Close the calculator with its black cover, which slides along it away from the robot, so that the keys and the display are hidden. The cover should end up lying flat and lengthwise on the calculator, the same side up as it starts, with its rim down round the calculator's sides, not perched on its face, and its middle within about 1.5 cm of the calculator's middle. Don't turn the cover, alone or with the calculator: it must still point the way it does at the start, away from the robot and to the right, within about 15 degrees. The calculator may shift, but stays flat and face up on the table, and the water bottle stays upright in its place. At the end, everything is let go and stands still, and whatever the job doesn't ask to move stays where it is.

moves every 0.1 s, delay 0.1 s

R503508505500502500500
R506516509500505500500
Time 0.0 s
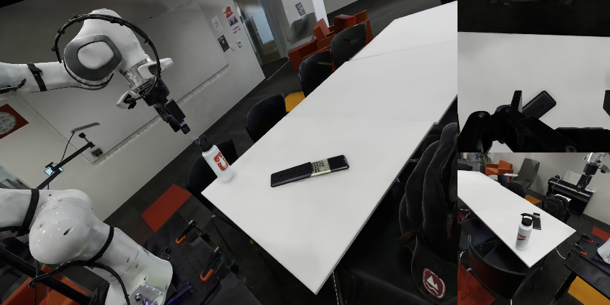C526 R437543395499600500439499579083e348459318

R512530518500509500500
R516542526500513500500
R520555534500516500500
R523564539500519500500
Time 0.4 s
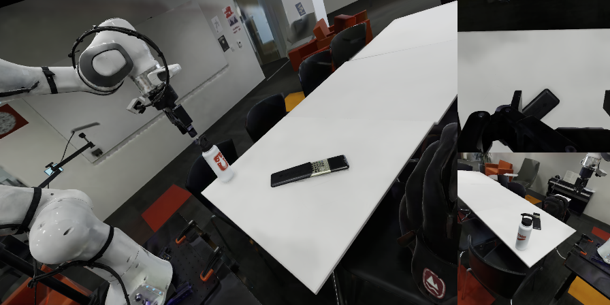C526 R441552401500600500447500585083e354458324

R526570542500521501500
R527573543500523501500
R528574543500523502500
R530573544500523501500
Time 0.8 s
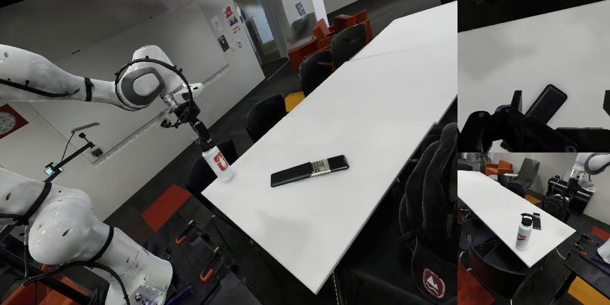C526 R447573412501600500465500594083e368456337

R531572545500523501500
R533573545500523501500
R533574544499522500500
R533576543499522500500
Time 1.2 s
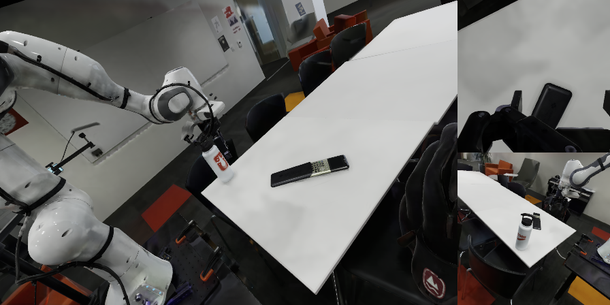C526 R453595423499600501486499599083e387461353

R531577540499522500500
R528578538499521499500
R524572531499519499500
R520565525499517498500
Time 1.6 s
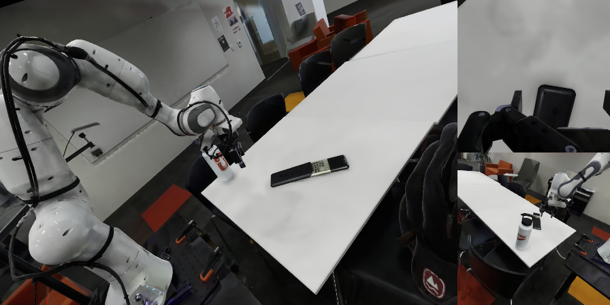C526 R459617432498600501507499600083e403471366

R517550518499513498500
R515538514499510498500
R513521510499507498500
R511509507499504498500
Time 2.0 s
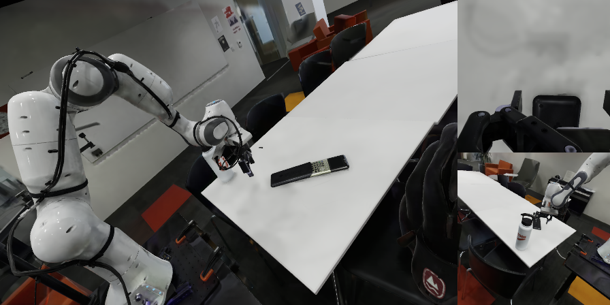C526 R461631436498600500518500598083e410480375

R509501505499502498500
R508498504
R506498503
R505499502
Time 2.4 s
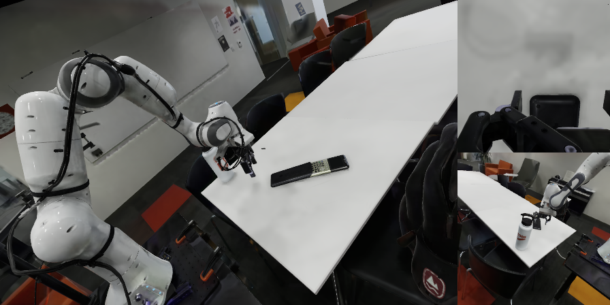C526 R463632437499600501519500598083e411482376

R504499501
R502500500
hold
hold
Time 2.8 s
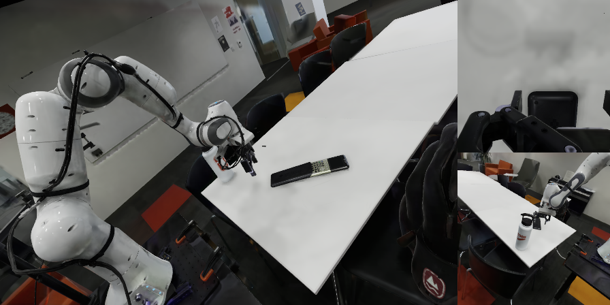C526 R464631437500600500520500598083e411482377

hold
hold
hold
hold
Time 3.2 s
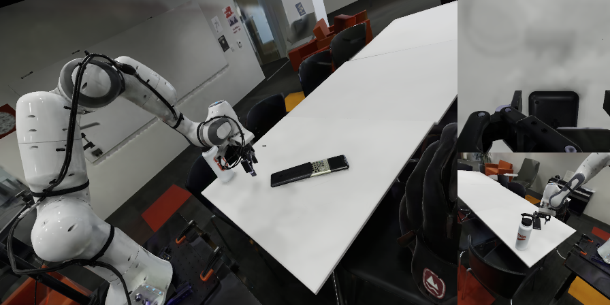C526 R464632437500600500520500598083e411482377

R501510501500500500460
R502521501500500500460
R504535502500500500460
R506545504501500499467
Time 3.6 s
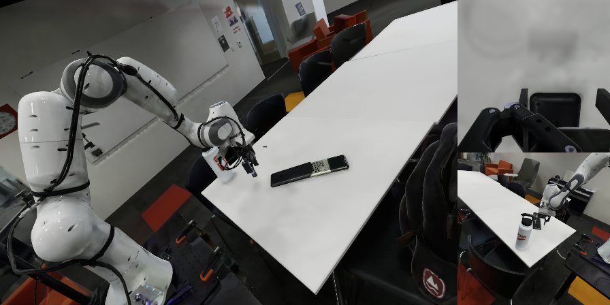C526 R463635436499600498520502598061e412485378

R507537505502500499476
R507534506502500499486
R507531507502500499495
R508525507
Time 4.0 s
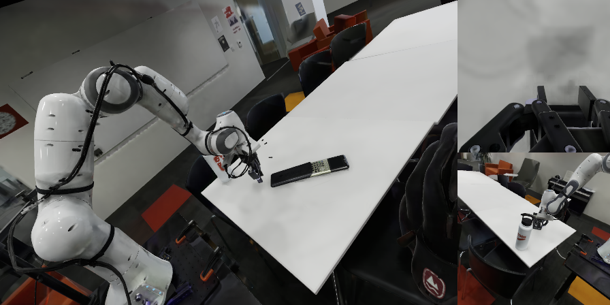C526 R464646437498600498520502598037e416492382

R507522506
R506514505
R505508505
R504503505
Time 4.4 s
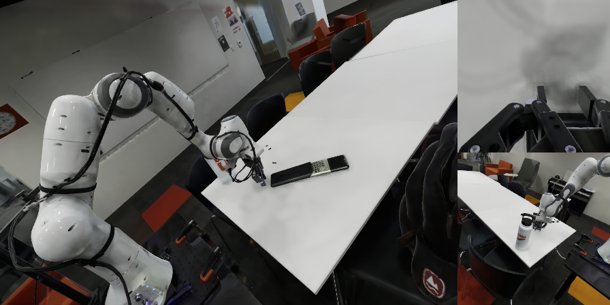C526 R465651437498600498520502598037e418496384

R504500504
R503500503
R502500503
R507501501
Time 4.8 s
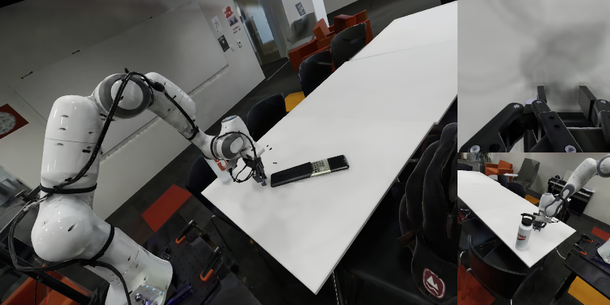C526 R466651438499600499520501598037e418497384

R512503498
R520503496
R526503495
R529502494
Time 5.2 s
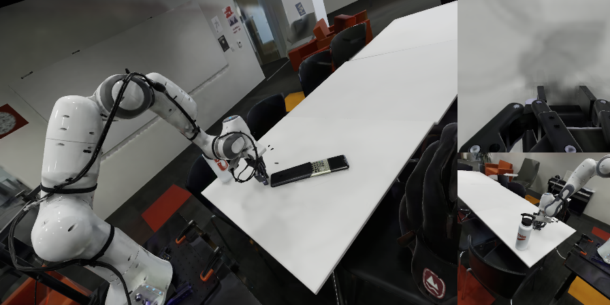C526 R470651438501600500521500598037e419498384

R531502493
R530502493
R530502493
R531502494
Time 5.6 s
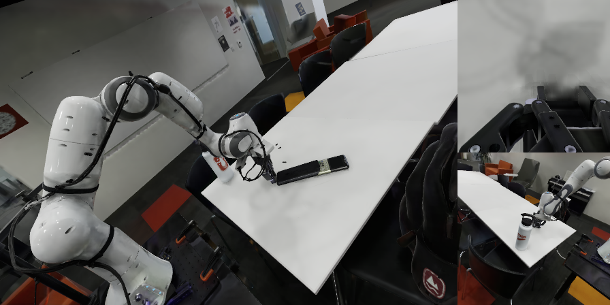C526 R479652436502600500522500598037e422500382

R532502494
R535501494
R538501493
R528501496
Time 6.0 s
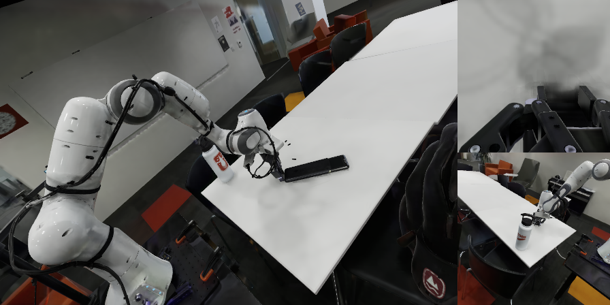C526 R489652433502600499521500598037e426503380

R526501496
R522501498501498503500
R521501498501498503500
R516501499501499503500
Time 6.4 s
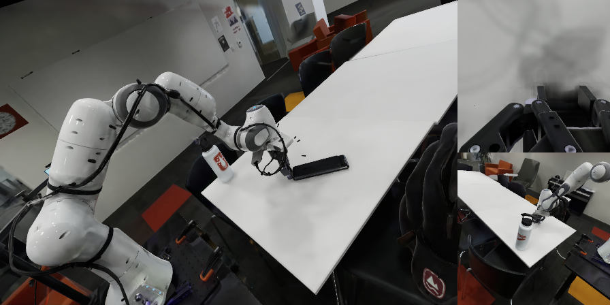C526 R497651432502600499521500598037e428506379

R513501499501499503500
R511501500501499503500
R510500500501498503500
R510500499501498503500
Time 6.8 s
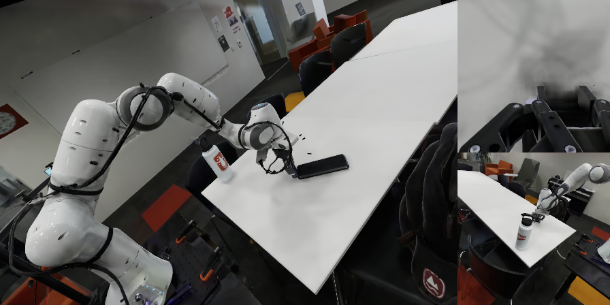C526 R501652431503600499521500598037e430509378

R509500499501499503500
R509500499501499503500
R509500499501499503500
R507500499501499503500
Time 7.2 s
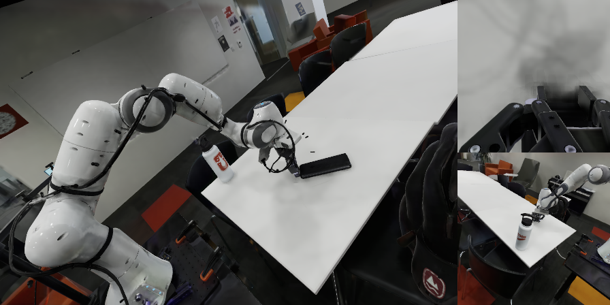C526 R504652431503600499521501598037e431510378

R505500499501499503500
R503500499501498503500
R501499499501498503500
R500499500501498503500
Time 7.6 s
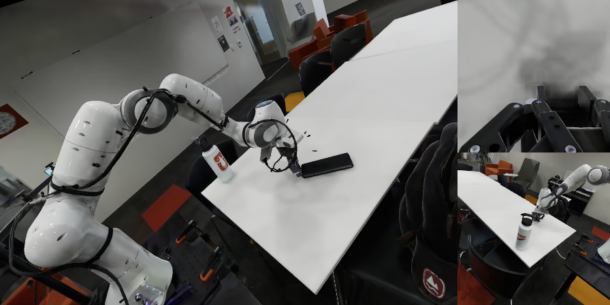C526 R505652431503600499521501598037e431511378

R500499500502499503500
R500499500502499503500
R499500501502500502500
hold
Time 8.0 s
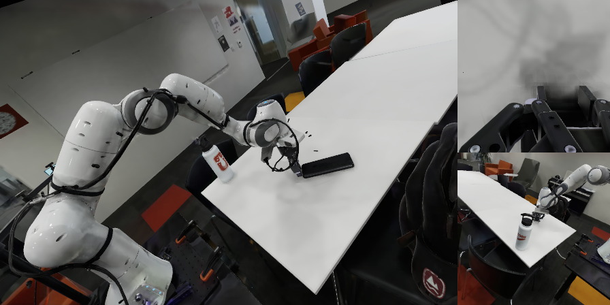C526 R506651430501600499520501598037e432511377

R498500502
R498500502
R498500502
hold
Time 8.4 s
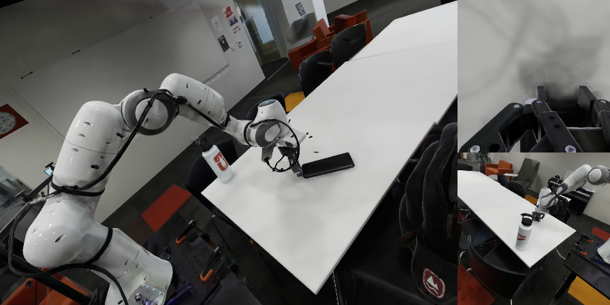C526 R505651431500600500520500598037e432511377

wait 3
R493493501
R486487502
R480470503500500500540
R475454502499500500540
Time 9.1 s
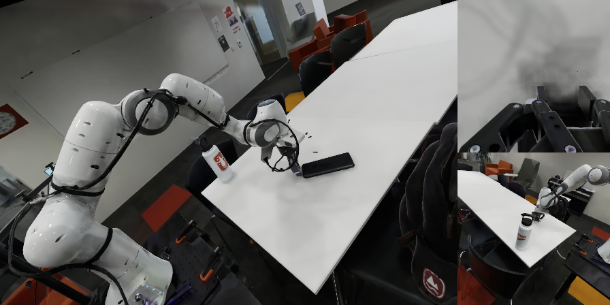C526 R504651432500600501519499598039e431509377

R475438500499501500540
R474428497499501500535
R475431494499502500525
R476438491498503500516
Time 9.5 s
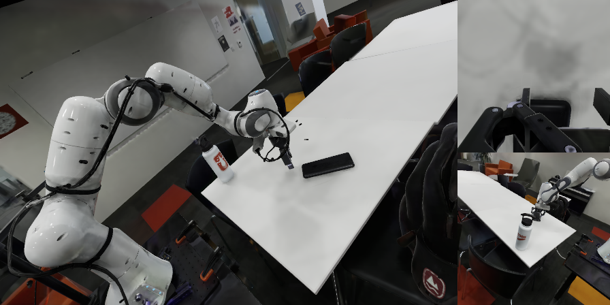C526 R501634435500600501518499598076e426499376

R479458490498503501507
R483476490498503501500
R486490490499503500500
R489496491499503500500
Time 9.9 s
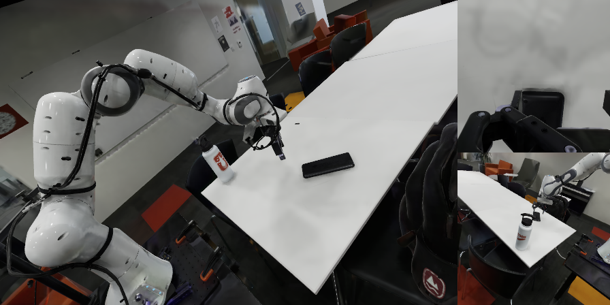C526 R498625434500600501518499598083e422491373

R491497493
R493495494
R495494496
R497495497
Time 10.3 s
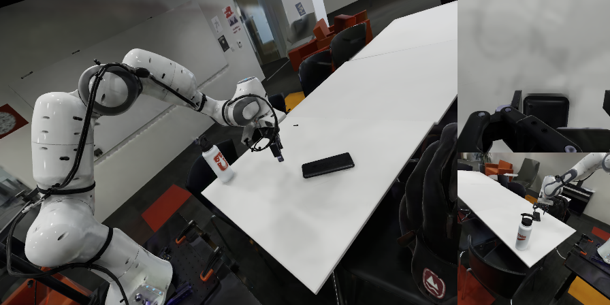C526 R496625433499600500519500598083e422490373

R499496499
hold
hold
R502502500
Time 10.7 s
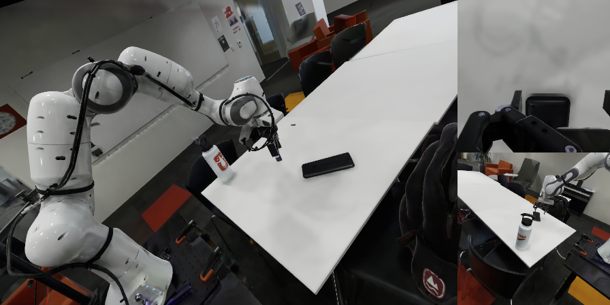C526 R495623433499600501521500598083e421488372

R503503499
R503502500
R502502500
R502502501
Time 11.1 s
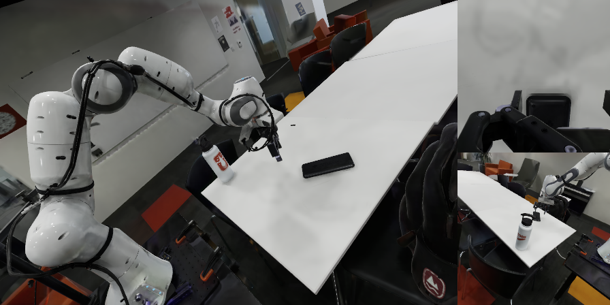C526 R495623432500600500521500598083e420488373

R502502501
R502502501
R502502501
R502502501
R502502501
R502502501
R502501501
R502501501
R502500501
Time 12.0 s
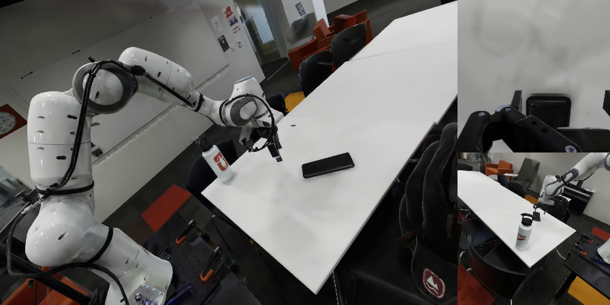C526 R495624432500600500520500598083e421488373

hold
hold
hold
hold
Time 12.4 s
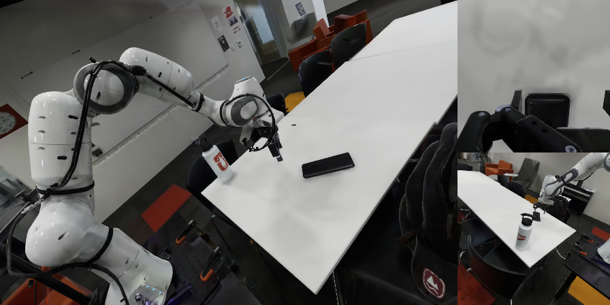C526 R496624433500600500520500598083e421489373

done
